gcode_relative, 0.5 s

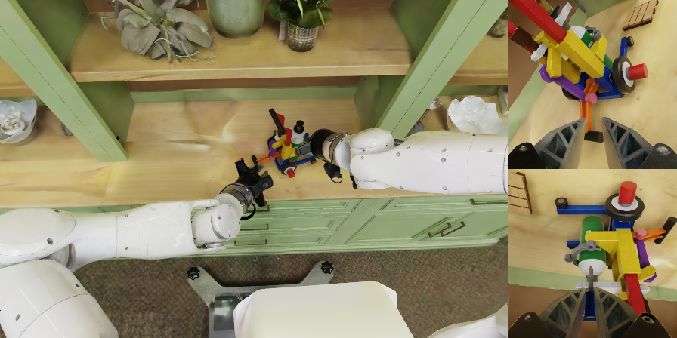R 553 -123 162, 67 21 -71, -30 95 -1, 10. L 501 7 74, 75 -44 -50, -66 -43 -61, 15. Camera 85 53 809, 50 -2 -87, -5 -100 0

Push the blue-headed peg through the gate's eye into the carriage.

T1 G91 G1 X6.5 Y2.1 Z-15.1 A0.0 B0.0 C0.0 S0.0
T2 G91 G1 X0.0 Y0.0 Z0.0 A0.0 B0.0 C0.0 S15.3
